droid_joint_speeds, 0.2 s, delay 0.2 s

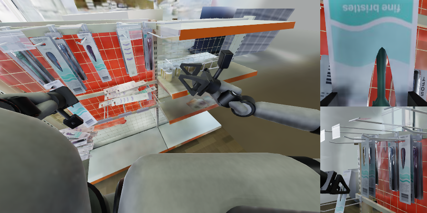R joints 50 111 69 -149 111 -32 -33, 385 -20 1066, 19 91 37, 98 -20 -2, 89. L joints -82 119 -93 -132 -73 2 -29, 367 450 954, 73 41 -55, -57 81 -16, 46. Torso joints 619. Base. Camera 64 61 1222, 69 0 -72, -1 -100 0

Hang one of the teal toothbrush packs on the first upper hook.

[0.00, 0.03, 0.01, 0.00, 0.00, -0.05, -0.05, 0.01, 0.00, 0.13, -0.17, 0.33, -0.48, 0.35, 0.56, 0.54, 0.000, 0.000, 0.000, 0.00]
